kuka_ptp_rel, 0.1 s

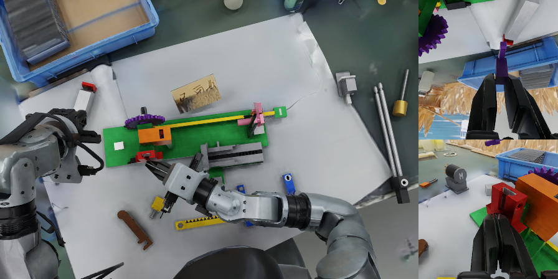R joints -35 -21 53 -24 31 25 -21, 264 85 96, 68 70 -21, 72 -70 0, 0. L joints -94 63 -48 24 83 -82 -17, 379 176 164, 50 -16 -85, 32 95 1, 9. Camera 155 4 824, 17 -5 -98, -30 -95 0

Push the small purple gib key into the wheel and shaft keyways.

L: PTP_REL {A1 -0.68, A2 -5.12, A3 0.61, A4 4.29, A5 -1.55, A6 1.06, A7 -4.50}
L: GRIP(0.0)
